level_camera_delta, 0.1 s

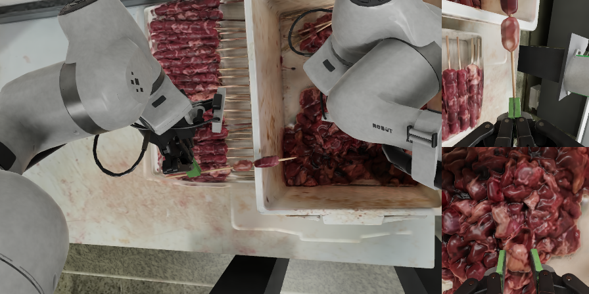R 36 809 48, -3 95 -32, -99 1 10, 35. L -242 648 -97, 15 70 -69, 14 -71 -69, 2. Camera 859, -28 96 -8, 96 28 0

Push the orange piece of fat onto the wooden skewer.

R499502501501501500465 L500500500500500500498
